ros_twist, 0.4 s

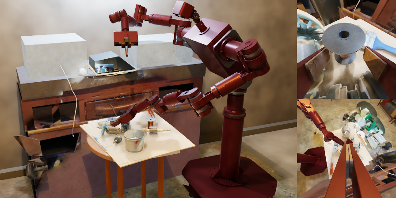R 456 -189 429, 15 67 -73, 98 -21 1, 0. L 557 -101 44, 67 -44 -60, -55 -84 1, 58. Camera 996 1681 857, -32 -88 -34, -94 34 0

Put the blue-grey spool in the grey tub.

right_twist: {linear: {x: 0.000, y: 0.000, z: 0.000}, angular: {x: 0.00, y: 0.00, z: 0.00}}
right_gripper: {position: 0.000}
left_twist: {linear: {x: -0.128, y: 0.068, z: 0.109}, angular: {x: 0.16, y: 0.17, z: -0.05}}
left_gripper: {position: 0.071}
